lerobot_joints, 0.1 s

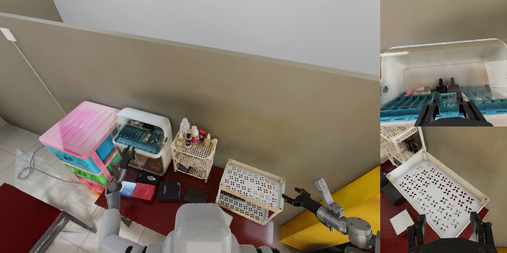R joints -67 46 105 -121 49 58 71, 263 -428 481, 74 33 -58, 41 -91 0, 72. L joints -21 41 13 -54 -63 -36 -42, 602 434 341, 85 -28 45, -31 -95 -1, 28. Camera -63 48 1273, 68 0 -73, 2 -100 1
{"right_j1.pos": -67.0, "right_j2.pos": 45.7, "right_j3.pos": 105.1, "right_j4.pos": -121.4, "right_j5.pos": 48.8, "right_j6.pos": 57.9, "right_j7.pos": 70.7, "right_grip.pos": 100, "left_j1.pos": -20.9, "left_j2.pos": 41.4, "left_j3.pos": 13.1, "left_j4.pos": -53.7, "left_j5.pos": -62.7, "left_j6.pos": -35.7, "left_j7.pos": -41.9, "left_grip.pos": 39}

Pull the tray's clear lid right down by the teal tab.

{"right_j1.pos": -67.0, "right_j2.pos": 45.7, "right_j3.pos": 105.1, "right_j4.pos": -121.4, "right_j5.pos": 48.8, "right_j6.pos": 57.9, "right_j7.pos": 70.7, "right_grip.pos": 100, "left_j1.pos": -23.2, "left_j2.pos": 38.8, "left_j3.pos": 13.1, "left_j4.pos": -49.3, "left_j5.pos": -63.8, "left_j6.pos": -38.1, "left_j7.pos": -45.4, "left_grip.pos": 25}
